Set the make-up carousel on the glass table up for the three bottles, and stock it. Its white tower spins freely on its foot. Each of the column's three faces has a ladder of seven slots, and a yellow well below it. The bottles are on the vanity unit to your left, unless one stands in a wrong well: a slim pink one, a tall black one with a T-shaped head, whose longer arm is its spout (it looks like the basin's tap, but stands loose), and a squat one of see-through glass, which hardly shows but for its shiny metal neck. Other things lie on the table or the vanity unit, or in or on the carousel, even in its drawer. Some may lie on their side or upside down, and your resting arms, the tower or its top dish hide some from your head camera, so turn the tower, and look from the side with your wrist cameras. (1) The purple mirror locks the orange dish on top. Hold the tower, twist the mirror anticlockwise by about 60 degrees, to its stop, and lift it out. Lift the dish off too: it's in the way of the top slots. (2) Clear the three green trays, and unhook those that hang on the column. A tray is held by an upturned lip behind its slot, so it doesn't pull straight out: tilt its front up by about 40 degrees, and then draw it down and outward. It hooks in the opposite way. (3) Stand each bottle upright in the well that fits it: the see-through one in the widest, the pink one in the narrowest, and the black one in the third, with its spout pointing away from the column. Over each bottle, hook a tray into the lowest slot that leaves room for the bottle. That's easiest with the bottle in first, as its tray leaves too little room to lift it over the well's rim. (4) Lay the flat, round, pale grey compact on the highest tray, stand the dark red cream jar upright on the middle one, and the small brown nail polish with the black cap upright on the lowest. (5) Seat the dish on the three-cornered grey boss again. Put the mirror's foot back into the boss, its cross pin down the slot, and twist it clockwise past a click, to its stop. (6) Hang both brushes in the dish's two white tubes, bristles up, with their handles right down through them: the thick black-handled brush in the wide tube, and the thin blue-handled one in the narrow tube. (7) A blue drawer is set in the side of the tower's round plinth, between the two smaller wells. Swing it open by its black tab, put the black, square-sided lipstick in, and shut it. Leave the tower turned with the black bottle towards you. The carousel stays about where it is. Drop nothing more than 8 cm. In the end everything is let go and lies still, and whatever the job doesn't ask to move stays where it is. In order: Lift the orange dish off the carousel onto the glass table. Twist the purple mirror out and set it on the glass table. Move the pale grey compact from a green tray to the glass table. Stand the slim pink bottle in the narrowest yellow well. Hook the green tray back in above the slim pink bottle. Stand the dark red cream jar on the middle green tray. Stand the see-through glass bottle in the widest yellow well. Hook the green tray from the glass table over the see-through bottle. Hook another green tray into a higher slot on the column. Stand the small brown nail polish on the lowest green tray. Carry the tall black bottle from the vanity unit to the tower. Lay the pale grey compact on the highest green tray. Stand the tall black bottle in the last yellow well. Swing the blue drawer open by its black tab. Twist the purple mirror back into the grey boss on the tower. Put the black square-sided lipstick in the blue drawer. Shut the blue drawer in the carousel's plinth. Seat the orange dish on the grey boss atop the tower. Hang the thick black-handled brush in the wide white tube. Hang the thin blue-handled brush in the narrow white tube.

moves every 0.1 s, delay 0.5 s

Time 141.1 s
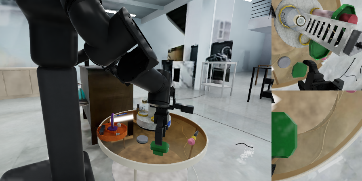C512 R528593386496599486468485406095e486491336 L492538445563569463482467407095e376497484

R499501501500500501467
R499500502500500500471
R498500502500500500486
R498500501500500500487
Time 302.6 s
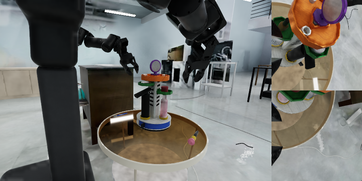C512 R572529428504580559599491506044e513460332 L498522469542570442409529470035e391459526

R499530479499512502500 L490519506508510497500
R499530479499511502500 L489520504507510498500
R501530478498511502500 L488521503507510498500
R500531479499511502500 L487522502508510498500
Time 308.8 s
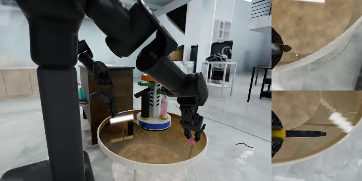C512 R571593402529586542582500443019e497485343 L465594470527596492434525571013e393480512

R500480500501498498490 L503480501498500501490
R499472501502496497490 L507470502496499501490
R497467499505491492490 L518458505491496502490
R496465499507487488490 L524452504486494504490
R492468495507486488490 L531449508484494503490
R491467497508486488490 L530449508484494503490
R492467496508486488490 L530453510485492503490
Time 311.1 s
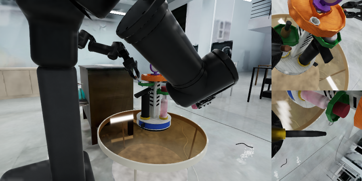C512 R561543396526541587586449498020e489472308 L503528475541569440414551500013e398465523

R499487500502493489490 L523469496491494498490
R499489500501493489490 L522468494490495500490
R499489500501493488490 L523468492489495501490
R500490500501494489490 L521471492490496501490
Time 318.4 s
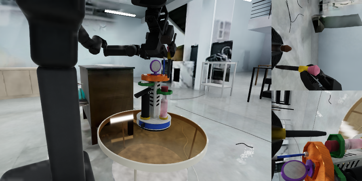C512 R541494419542558570414500552020e494447298 L541494455545518413411502455013e428476507

L500508500
L500509500
L500509500
L500508500
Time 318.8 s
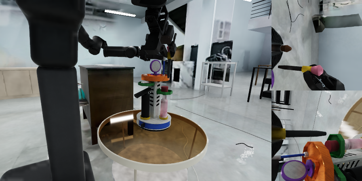C512 R541494419542558570414500552020e494447298 L541497455545518413411502455013e428477506

L499508500
L499508500
L500509501
L500508500
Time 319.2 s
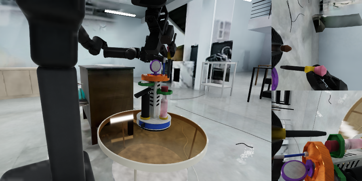C512 R541494419542558570414500552020e494447298 L541499455545518412411502455013e428478505

L500508500
L500508500
L500509500
L499508500
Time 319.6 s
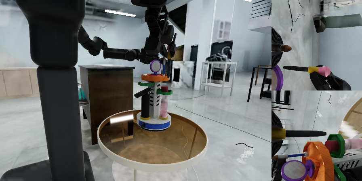C512 R541494419542558570414500552020e494447298 L541502455545518413411502455013e429478504

L499508500
L500508500
L500508500
L499508500
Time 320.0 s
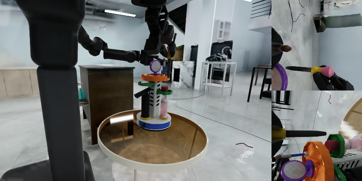C512 R541494419542558570414500552020e494447298 L541505455545518413411502455013e429479503

L499508500
L499508500
L500508500
L500509500
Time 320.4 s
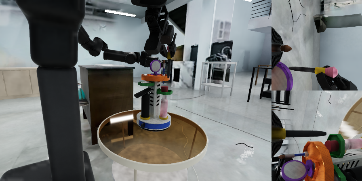C512 R541494419542558570414500552020e494447298 L541507455545518413411502455013e430480501

L500508500
L499507500
L499508500
L499508500
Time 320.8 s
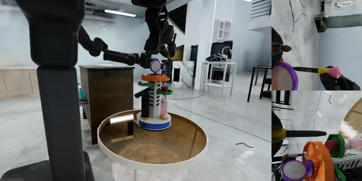C512 R541494419542558570414500552020e494447298 L541509455545518413411502455013e430480501

L500508499
L500508499
L499508500
L499506500
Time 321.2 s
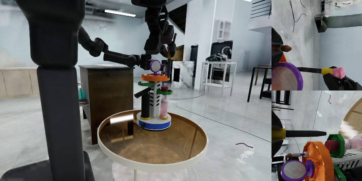C512 R541494419542558570414500552020e494447298 L541512455545518413411502455013e432481499

L499505500
L500503499
L499503500
L499503500
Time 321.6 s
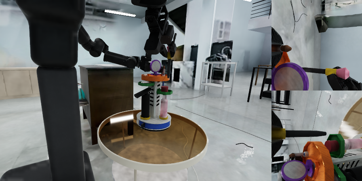C512 R541494419542558570414500552020e494447298 L541515455545518413411502455013e433481498

L499503501
L499503501
L499503500
L499503500
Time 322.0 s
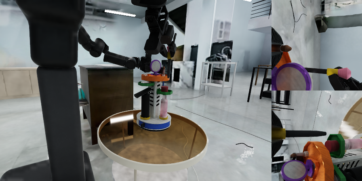C512 R541494419542558570414500552020e494447298 L541516455545518413411502454013e433481497

L499502500
L499502500
L499503501
L499503501
L499503501
L499503501
L499502500
L499502500
L499503501
L499503501
L499503501
L499503501
L499503501
L499502501
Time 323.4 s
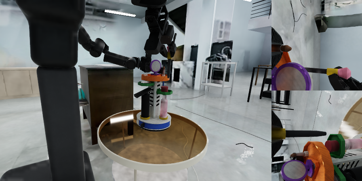C512 R541494419542558570414500552020e495447298 L541516455545518412411502455013e433481497

L499502501
L499502500
L499502500
L499502500
R497493503 L500503501500500501522
R493486506500500501490 L499503501500500501522
R487475511501500502490 L498501504500500500519
R486468513502500502490 L497498506500500500508
R486467514502500502490 L496499508
R485471516 L492497517
R481472519502500502490 L488495525
R480476518502500503490 L488494527
R480481520501501502490 L492490520499497499500
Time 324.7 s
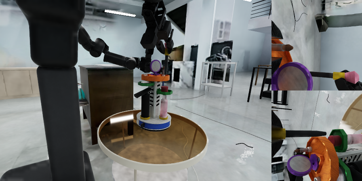C512 R537489422541560569415497552020e497448300 L541517455544518412411501455033e433481497

R477484523501501502490 L495486515498496499500
R474486524501500503490 L496486514498495499500
R476491525501501502490 L492488514499495500500
R476495527501502502490 L487491514500494502500
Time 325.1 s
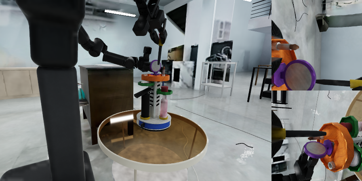C512 R530477428539560570416493553020e502452307 L537515463544519412411501455034e430481500

R478498523500502502490 L488493512500495502500
R485506520499504500490 L482499514501498502500
R490514520499506498490 L476505520502499503500
R490518520499506498490 L475508524502499503500
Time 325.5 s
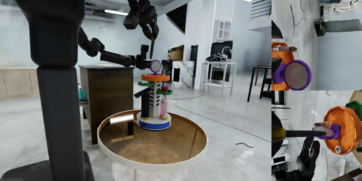C512 R522471436539561569418490556019e508457318 L535511469549516415413501450034e423480505

R494525519498509497490 L475513519502498502500
R498531518497511496490 L475519515501497501500
R497534517497509496490 L476521513501497501500
R498528511498506498490 L477524511501497501500
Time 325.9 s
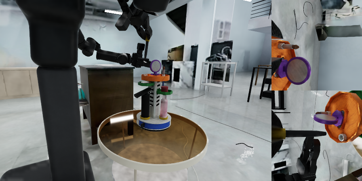C512 R516472445544561566421490561019e511463332 L528509475553519417416499446034e414479510

R497523506498504499490 L477526510502496501500
R500518504499503499490 L478527509502496501500
R498513503e500501501 L485517506
R499508500e502497499 L489513505
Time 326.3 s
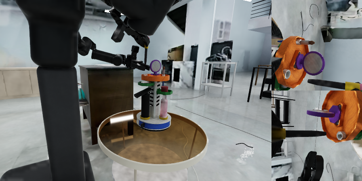C512 R515481453557558558430497571019e509472344 L518515482554522419417498444034e405478513

R501504499 L490512506501498500500
R501503499 L489514505
R501503499 L491511504
R501503499 L493508504500498500500
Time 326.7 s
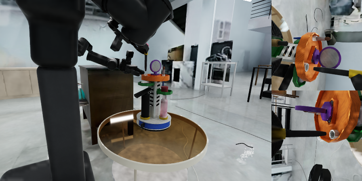C512 R515489456561557554434500575019e506477348 L510524485557524422420499441034e398479513

R501504499 L494506503
R500504499 L495506502
R500503499 L496505503
R500503499 L495505503501499500500
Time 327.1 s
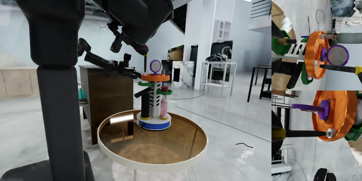C512 R514490456561557554434500575019e506477348 L506529486559525423421499439034e396480512

R501503499 L495505502
R501503499e503496499 L497503502
R501502498e503496499
hold
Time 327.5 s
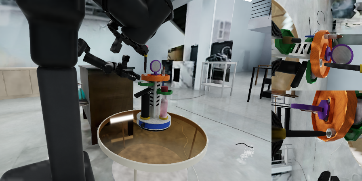C512 R515491456561557554434500575019e506477348 L504532487560525424421499438034e395481512

hold
hold
R501502500
R501502501
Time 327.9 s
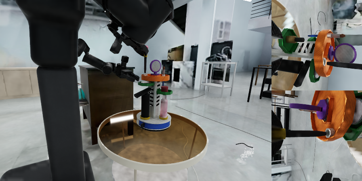C512 R515491456561558554434500575019e506476347 L502534488560526424422500438034e394481511

R501504501
R501505501
R500505500
R500505500
R500506499
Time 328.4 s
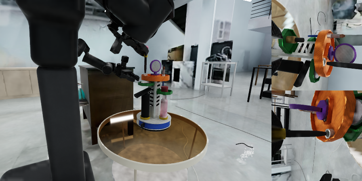C512 R515491456561558554434500575019e506476347 L502534488560526424422500438034e394481511

R501508499
R501509499
R500509499
R500508499
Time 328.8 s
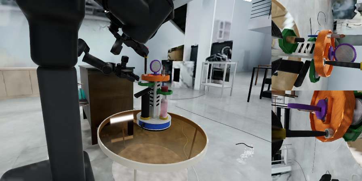C512 R515492456561558554434500575019e506476347 L502534488560526424422500438034e394481511

R500509499
R501509499
R500509499
R500508499
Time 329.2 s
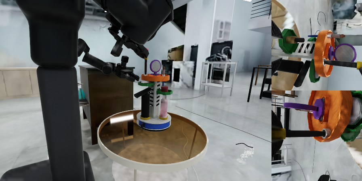C512 R515495456561557554434500575019e505477346 L502534488560526424422500438034e394481511

R500509499
R500509499
R500509499
R500509499
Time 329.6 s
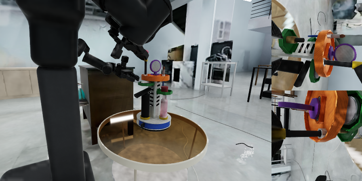C512 R515497456561557554434500575019e505478345 L502534488560526424422500438034e394481511

R500508499
R500509499
R500509499
R500509499
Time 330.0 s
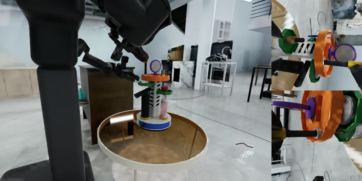C512 R515500456561557554434500575019e504479344 L502534488560526424422500438034e394481511

R500508499
R501509499
R500509499
R500509499
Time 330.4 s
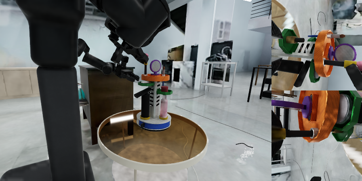C512 R515503456561557554434500575019e503479344 L502534488560526424422500438034e394481511

R500509499
R500508499
R500508499
R500509499
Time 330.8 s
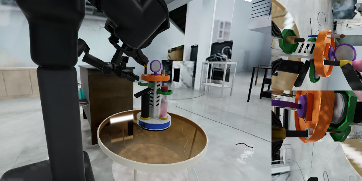C512 R515505456561557554434500575019e502480343 L502534488560526424422500438034e394481511

R500509499
R500509498
R500509499
R500509499
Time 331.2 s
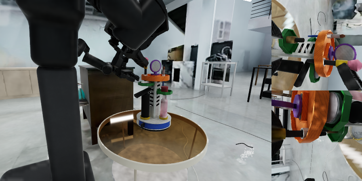C512 R515508456561557554434500575019e501481343 L502534488560526424422500438034e394481511

R500509499
R500509499
R500508499
R500508499
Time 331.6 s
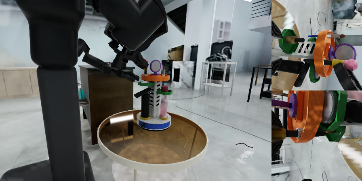C512 R515511456561557554434500575019e500482342 L502534488560526424422500438034e394481511

R500509499
R500509499
R500507499
R500506499
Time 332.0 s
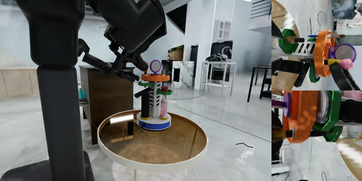C512 R515513456561557554434500575019e500482341 L502534488560526424422500438034e394481511

R500504499
R500503498
R499503498
R499503498
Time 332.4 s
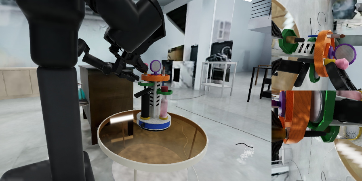C512 R515516456561558554434500575019e499483341 L502534488560526424422500438034e394481511

R499503498
R500503499
R500503499
R500503499
R500503499
R500503498
R500503499
R500503499
R500503499
R500503499499500500515
R500503498499500500515
R500502499500500500513
R499499500500500500506
hold
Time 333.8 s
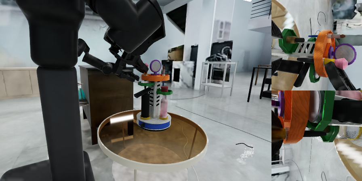C512 R515516457561557554434499575019e499483341 L502534488560526424422500438034e394481511

R500498501
R500498502
R500498502
R498495500
